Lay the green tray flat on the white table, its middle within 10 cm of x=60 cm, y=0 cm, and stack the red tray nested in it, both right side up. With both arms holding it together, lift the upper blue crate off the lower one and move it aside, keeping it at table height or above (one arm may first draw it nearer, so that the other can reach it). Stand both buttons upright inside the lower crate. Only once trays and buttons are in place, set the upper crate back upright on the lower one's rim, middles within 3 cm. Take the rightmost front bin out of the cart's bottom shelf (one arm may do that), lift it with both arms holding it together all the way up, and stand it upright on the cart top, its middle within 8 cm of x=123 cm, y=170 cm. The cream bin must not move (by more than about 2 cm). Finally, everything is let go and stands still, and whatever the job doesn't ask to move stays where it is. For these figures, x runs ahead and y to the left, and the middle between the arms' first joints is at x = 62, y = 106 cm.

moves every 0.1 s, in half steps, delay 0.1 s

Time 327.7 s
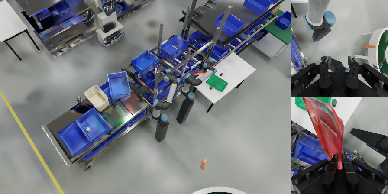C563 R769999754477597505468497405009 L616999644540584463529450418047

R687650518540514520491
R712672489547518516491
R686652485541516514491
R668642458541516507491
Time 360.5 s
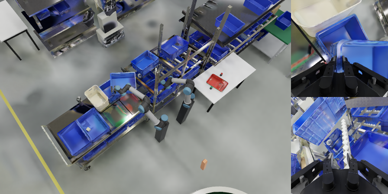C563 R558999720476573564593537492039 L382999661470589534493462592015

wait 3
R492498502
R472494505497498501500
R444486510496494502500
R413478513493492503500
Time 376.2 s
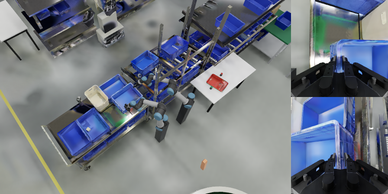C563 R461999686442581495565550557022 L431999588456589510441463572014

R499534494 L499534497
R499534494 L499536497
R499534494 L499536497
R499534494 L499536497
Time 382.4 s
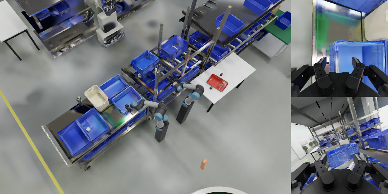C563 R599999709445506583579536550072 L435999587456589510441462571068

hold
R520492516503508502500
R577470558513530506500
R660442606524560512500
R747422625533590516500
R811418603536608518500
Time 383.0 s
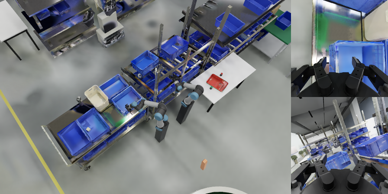C563 R617999721467495594587536533072 L435999587456589510441462571068

R712450552524574512500
R721458514524576512500
R737464477525584513500
R706470477521572512500
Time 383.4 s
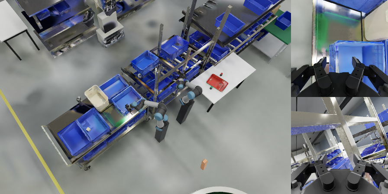C563 R670999730530474592588544483072 L435999587456589510441462571068

R665486451518562510500
R637494442518554510500
R635496438518554510500
R558500469508524506500
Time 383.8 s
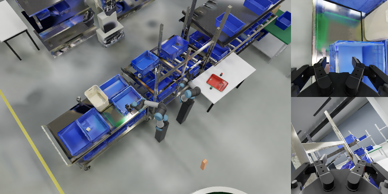C563 R698999720563468571574553458072 L435999587456589510441462571068

R515500493502506501500
hold
hold
hold
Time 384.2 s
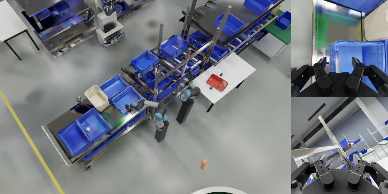C563 R700999719565468569572553456072 L435999587456589510441462571068

hold
R501502506498500499500
R505510525493504495500
R512522552487506491500
R525538583479510485500
R542554604473512483500
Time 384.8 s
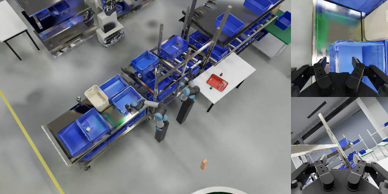C563 R702999727566470569573546450072 L435999587456589510441462571068

R563574624465514481500
R588598634459514482500
R617624637455514484500
R645650627452516489500
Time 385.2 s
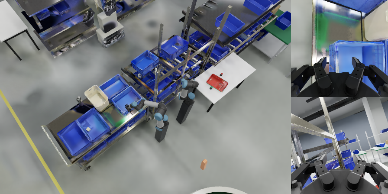C563 R716999751569479569573523435072 L435999587456589510441462571068

R674676611449516494500
R696700582447514500500
R709720550448514508500
R713736511451514515500
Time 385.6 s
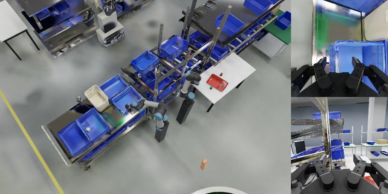C563 R751999767575501566566499425072 L435999587456589510441462571068

R634654496470508511500
R629658472474506513500
R633678448474508521500
R617658450477508518500
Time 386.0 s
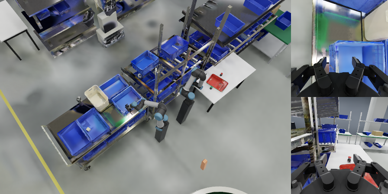C563 R779999763577522559562489423072 L435999587456589510441462571068

R596650435481508521500
R591664417484506523500
R611716382482510534500
R579692382488508531500
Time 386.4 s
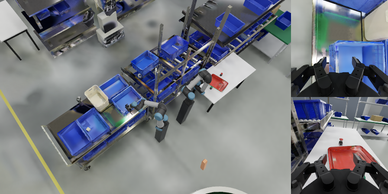C563 R797999748575541552560490421072 L435999587456589510441462571068

R553666391492508529500
R533638403497508525500
R517608422500506522500
R509578441501506516500
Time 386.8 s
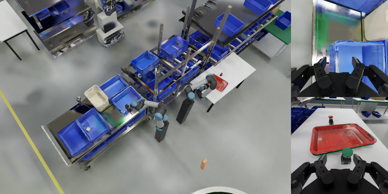C563 R804999730569555547557498418072 L435999587456589510441462571068

R504546466500502510500
R503520485
R499506497
hold
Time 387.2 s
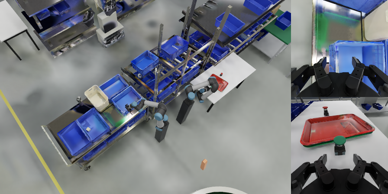C563 R805999726567558546556500417072 L435999587456589510441462571068

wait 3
R508508506500500500495
R516514511500500500495
R515512510500500500495
R512512511500500500495
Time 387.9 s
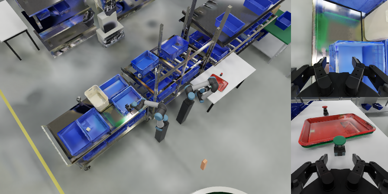C563 R807999727568558546556500417067 L435999587456589510441462571068

R515516513
R515516513
R515516513
R515516513
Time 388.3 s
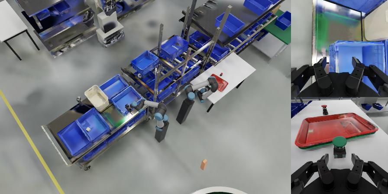C563 R810999729568557546556500417063 L435999587456589510441462571068

R520520516
R520520516
R520520516
R515516513
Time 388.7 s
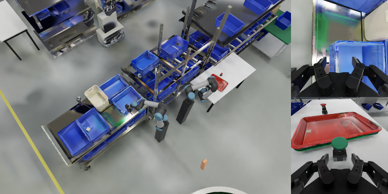C563 R814999732568557546556500417063 L435999587456589510441462571068

R509510508
R502506504
R501504503500500500486
R501502503500500500486
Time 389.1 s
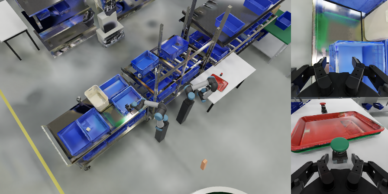C563 R815999732568557546556500417063 L435999587456589510441462571068

R501502503500500500460
R501502503500500500460
R502500501500500500460
R500498500500500500461
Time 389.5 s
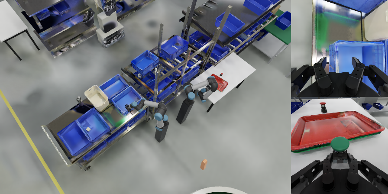C563 R815999733568557546556500417039 L435999587456589510441462571068

R500498500500500500461
R500498500500500500461
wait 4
R500496500
R500492500
R500470500
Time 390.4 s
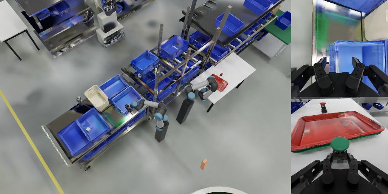C563 R815999733568557546556500417039 L435999587456589510441462571068

R500448500
R500410500
R500388500
R500418500
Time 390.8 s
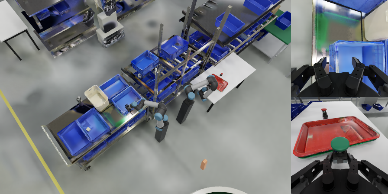C563 R815999733568557546556500417039 L435999587456589510441462571068

R500466500
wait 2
R501498503
R504488512
R508472527497496498490
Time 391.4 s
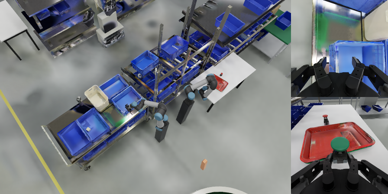C563 R815999733568558546556500417039 L435999587456589510441462571068

R512452542495494497490
R513432558493492495490
R512414571495492494490
R505396584495490494490
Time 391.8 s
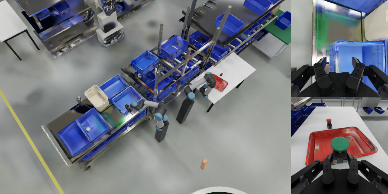C563 R817999743567558547560496420039 L435999587456589510441462571068

R494376593493488493490
R482356600493486493490
R467338604492486490490
R450324604494484488490
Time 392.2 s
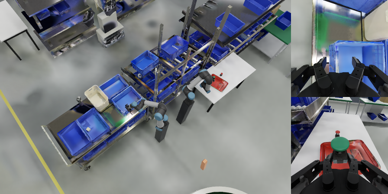C563 R814999760565557550566490425039 L435999587456589510441462571068

R429310599494484488490
R410300588494484488490
R388290574494486488490
R371288557494484488490
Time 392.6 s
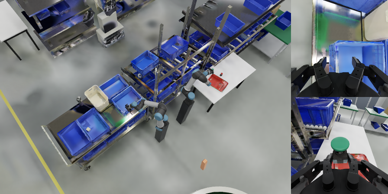C563 R799999777564555553572481433039 L435999587456589510441462571068

R357288537495484487490
R350294516496484488490
R345304492496486488490
R345316471498486489490
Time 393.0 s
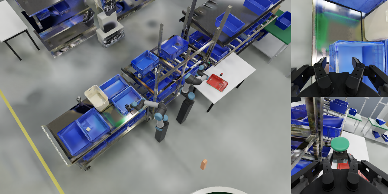C563 R772999781563552558576474441039 L435999587456589510441462571068

R350330452498488489490
R360348439498488489490
R372368431498490492490
R389388428498490492490
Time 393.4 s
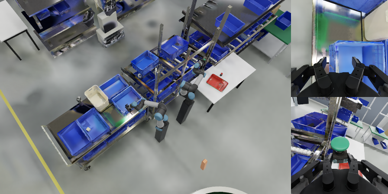C563 R746999771562549562579468447039 L435999587456589510441462571068

R408408429500492493490
R427428437499492494490
R446448451501494496490
R470468470
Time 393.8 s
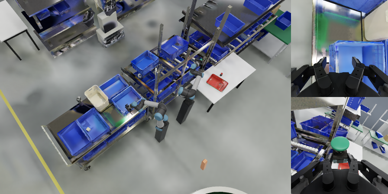C563 R731999759560548564580465451039 L435999587456589510441462571068

R487484486
R497494498
hold
hold
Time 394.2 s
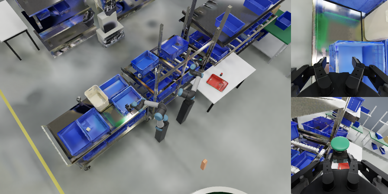C563 R730999757560547565580465451039 L435999587456589510441462571068

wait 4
R471500490497492501490
R399498464490472498490
R313500422482446495490
R260510375478426492490
R263524343478418490490
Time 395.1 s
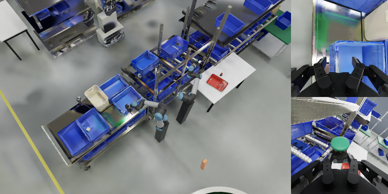C563 R702999745542552574589459479039 L435999587456589510441462571068

R306532341482426490490
R377528383488450492490
R447516444495478497490
R487506486498494499490
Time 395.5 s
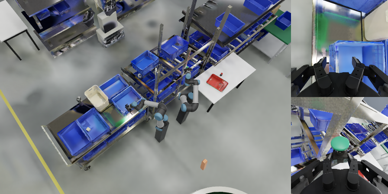C563 R675999723517557580588454514039 L435999587456589510441462571068

hold
hold
hold
hold
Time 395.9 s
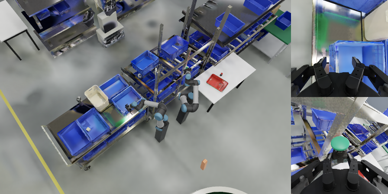C563 R675999723516557580588454515039 L435999587456589510441462571068

hold
R484508499499494502490
R440528495495476507490
R374554481492452512490
R313576453489426516490
R272592408485408521490
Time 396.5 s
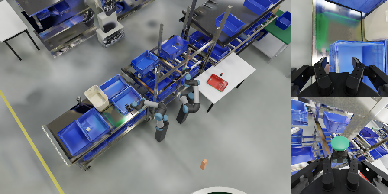C563 R656999720492561579583461539039 L435999587456589510441462571068

R257598356480396525490
R264598300477390526490
R356560357484428516490
R382556333484428516490
